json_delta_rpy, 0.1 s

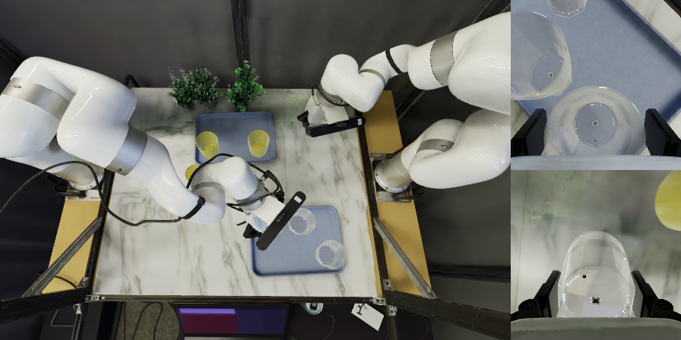R 180 -269 67, 3 1 -100, 26 -96 0, 67. L -183 -110 81, -30 -36 -88, -77 64 0, 86. Camera -282 -56 872, 33 0 -94, 1 -100 0

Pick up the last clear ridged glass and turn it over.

{"right": {"position": {"x": 0.3, "y": -0.2, "z": 1.4}, "rotation": {"roll": -0.1, "pitch": 0.2, "yaw": 0.0}, "grip": 0.52}, "left": {"position": {"x": 0.8, "y": 0.2, "z": 1.4}, "grip": 1.00}}
